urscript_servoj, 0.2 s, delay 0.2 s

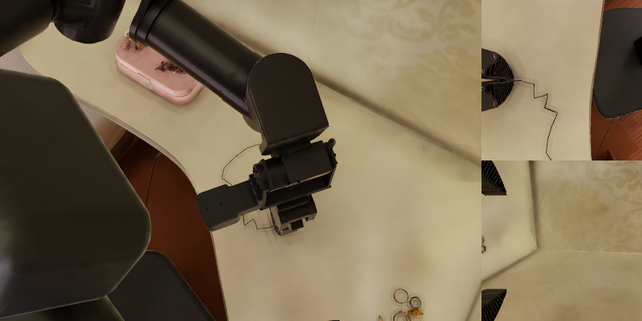R joints 72 -7 -8 -148 -8 -3 6, 267 -235 195, 95 13 -28, 14 -99 2, 105. L joints -63 21 -91 -91 -39 -36 -76, 322 -8 15, -1 0 -100, 34 94 0, 1. Camera 102 -175 954, 23 29 -93, 78 -63 0
servoj([1.2529, -0.1263, -0.1400, -2.5852, -0.1382, -0.0505, 0.0984]) # right
rq_move(0) # right
servoj([-1.1025, 0.3705, -1.5947, -1.5828, -0.6737, -0.6295, -1.3252]) # left
rq_move(253) # left

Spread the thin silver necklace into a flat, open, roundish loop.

servoj([-1.0861, 0.3402, -1.5833, -1.5852, -0.6669, -0.5568, -1.3545]) # left
rq_move(255) # left
